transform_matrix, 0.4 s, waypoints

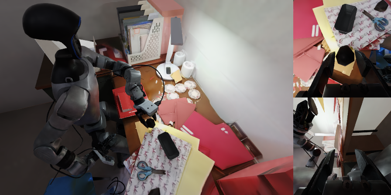R 62 -164 7, 86 50 -8, -10 0 -100, 47. L 244 -189 116, 25 -62 -74, -92 -39 1, 45. Camera 150 -427 647, 18 57 -80, 95 -30 0
right matrix: 0.502 -0.098 0.859 0.062 -0.863 0.002 0.505 -0.164 -0.051 -0.995 -0.084 0.007; gripper: 0.047
left matrix: 0.300 -0.920 0.252 0.244 -0.681 -0.392 -0.619 -0.189 0.668 0.014 -0.744 0.116; gripper: 0.045

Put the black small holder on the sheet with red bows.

right gripper: 0.046
left matrix: 0.201 -0.960 0.196 0.219 -0.688 -0.281 -0.669 -0.256 0.697 0.000 -0.717 0.127; gripper: 0.000
